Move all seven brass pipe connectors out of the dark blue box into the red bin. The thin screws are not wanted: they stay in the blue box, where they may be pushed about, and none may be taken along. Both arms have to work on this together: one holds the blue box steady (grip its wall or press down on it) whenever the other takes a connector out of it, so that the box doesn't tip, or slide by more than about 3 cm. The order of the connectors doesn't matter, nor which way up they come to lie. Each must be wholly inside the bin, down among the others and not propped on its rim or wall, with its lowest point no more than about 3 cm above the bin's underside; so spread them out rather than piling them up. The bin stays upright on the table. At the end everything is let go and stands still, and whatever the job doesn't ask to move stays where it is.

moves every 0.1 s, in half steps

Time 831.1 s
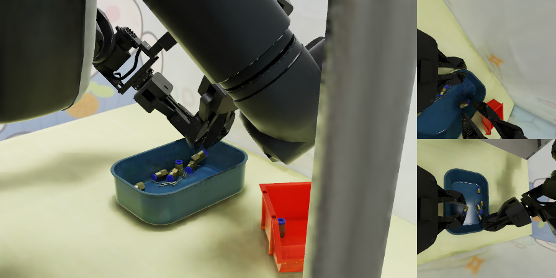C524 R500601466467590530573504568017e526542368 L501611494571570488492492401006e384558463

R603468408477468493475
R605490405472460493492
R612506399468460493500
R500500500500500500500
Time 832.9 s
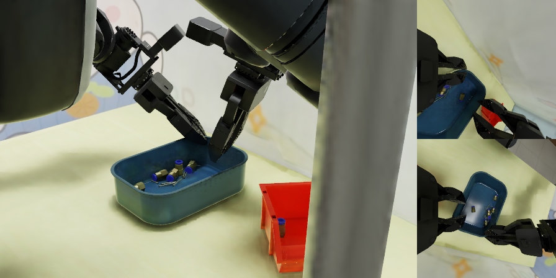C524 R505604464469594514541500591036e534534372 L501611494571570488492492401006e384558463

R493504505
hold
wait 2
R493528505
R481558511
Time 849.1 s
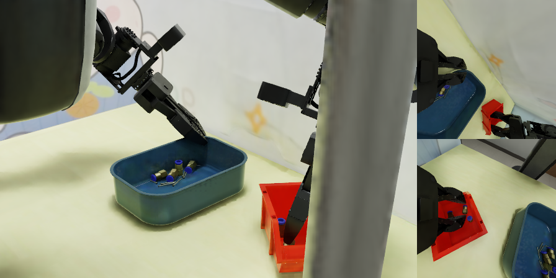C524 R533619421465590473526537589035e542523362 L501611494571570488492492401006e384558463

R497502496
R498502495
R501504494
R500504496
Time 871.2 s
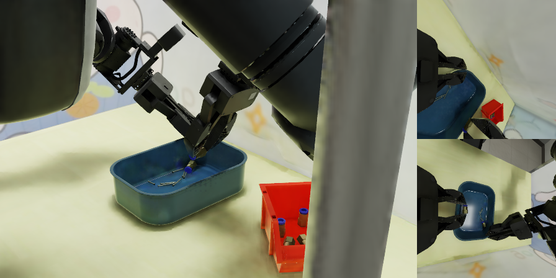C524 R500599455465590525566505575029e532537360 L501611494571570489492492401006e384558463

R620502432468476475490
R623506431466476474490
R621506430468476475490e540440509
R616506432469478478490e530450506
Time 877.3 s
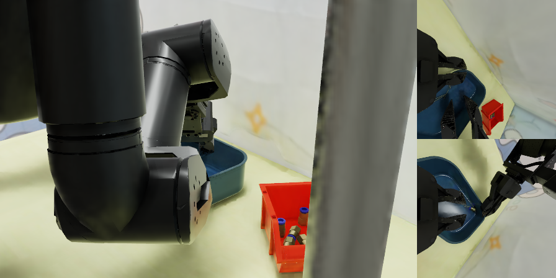C524 R493608475499573568600499503030e482560353 L501611494571570489492492401006e384558463

R499562560
R498552548e519500538
R499538533e526498528
R506526525
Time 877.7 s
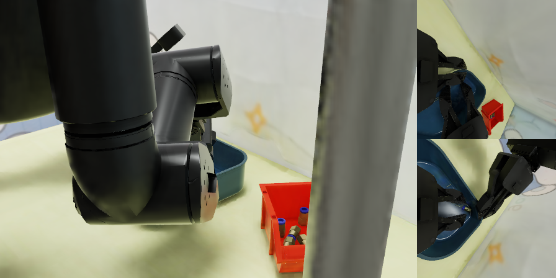C524 R493618485499573568600499503030e484561361 L501611494571570489492492401006e384558463

R501524521
R497512514502498501469
R499504506500498500469e523498503
R502500501500500500479e522498500
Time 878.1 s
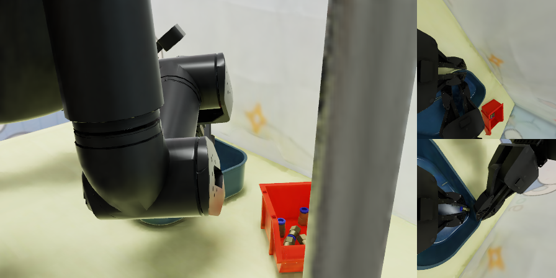C524 R493621488498573568600499504018e486560363 L501611494571570489492492401006e384558463

R505500498498500499483
R501502498500500500483
R501502498500500500483
hold
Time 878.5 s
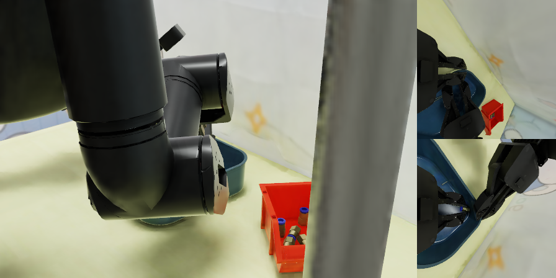C524 R493621488498573568600499504018e487560363 L501611494571570489492492401006e384558463

hold
hold
R501472498
R502444496
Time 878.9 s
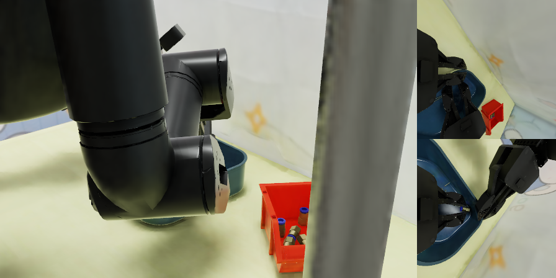C524 R493619486498575567600500503018e487560362 L501611494571570489492492401006e384558463

R502416468
R505408431
R513420402502500501490e519490416
R520426396502502505490e518486413
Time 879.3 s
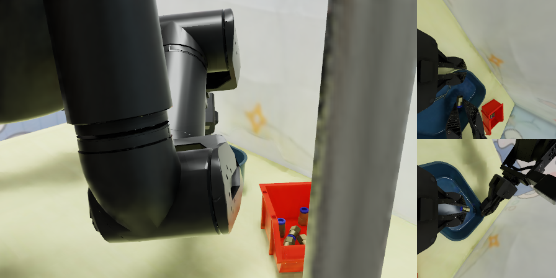C524 R494603471497574567600501504018e490559351 L501611494571570489492492401006e384558463

R555452393497508510490
R575470397495512515490
R601492400491518518490
R608502408492518521490
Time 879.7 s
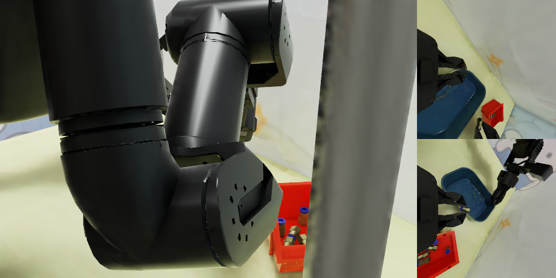C524 R509598450492577564599514496018e493555337 L501611494571570489492492401006e384558463

R615508407490520520490
R616510405488520521490
R610508412490518520490
R609506415491518518490
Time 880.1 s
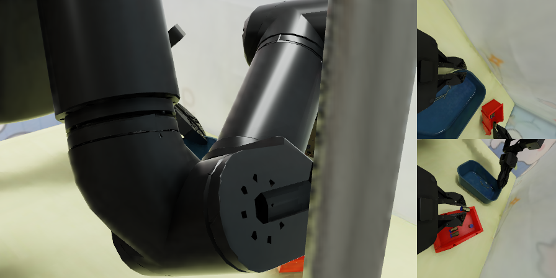C524 R530601431487580558594529482018e499550330 L501611494571570489492492401006e384558463

R582504438493514514490
R559502458496510509490
R527498482
R513498495
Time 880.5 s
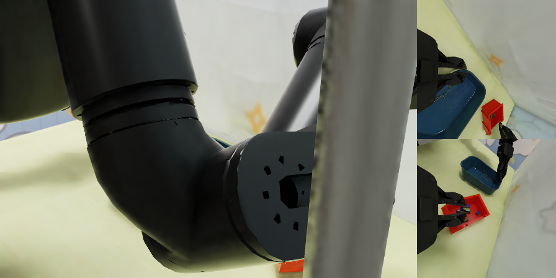C524 R539601423485581556591533476018e504547328 L501611494571570489492492401006e384558463

R500498504
R500498504
R500498504
R500498504
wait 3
R498518517501506503490
R495538533503512508490
R487558545501508507490
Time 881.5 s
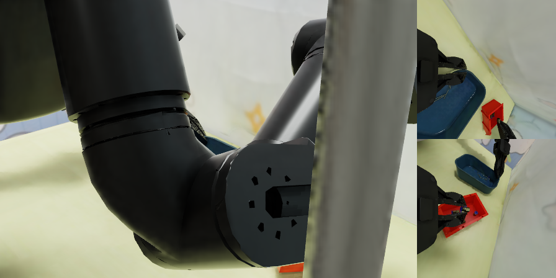C524 R539605427486580558589536473018e502550331 L501611494571570489492492401006e384558463

R489568550
R487554540
R489536526
R496524518
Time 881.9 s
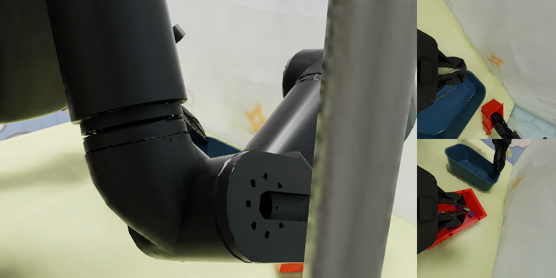C524 R537616435486580558589537472018e500553338 L501611494571570489492492401006e384558463

R496522513
R498514508500500500514
R500508504500500500505
R501504503
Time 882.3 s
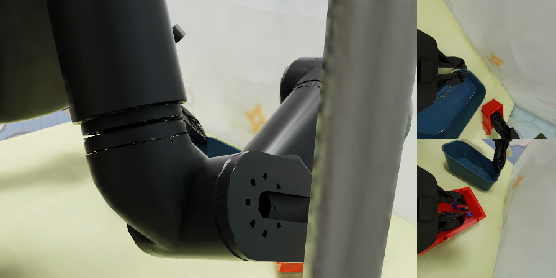C524 R536618437485580559589537472023e500554339 L501611494571570489492492401006e384558463

Re507496495
Re508496493
R504502496
hold
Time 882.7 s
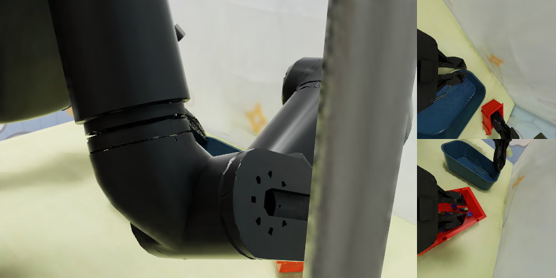C524 R537619437486580559589537472022e501553338 L501611494571570489492492401006e384558463

hold
hold
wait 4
R502484487 L500498500500500500514
R505466476 L500498500500500500510
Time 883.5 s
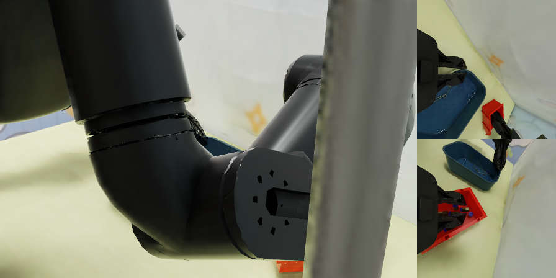C524 R537617435485580558589537472022e501553337 L501612494570570489492492401011e383558463

R511442459 L487482503500500500521
R515428447 L473468505500500500516
R519424443 L451444514503500499525
R518428444 L436428517503500499518
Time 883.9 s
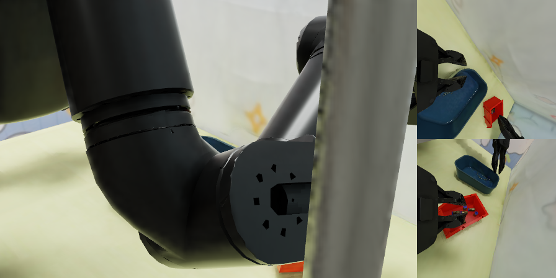C524 R539603425485580558588537472022e503549330 L493605495570571488491491401035e378556464

R513446460501500498540 L444436519503498499519
R511464472501500498540 L457450515503498499512
R503484486500500500532 L479472507501500498507
R501496494500502500514 L495488506
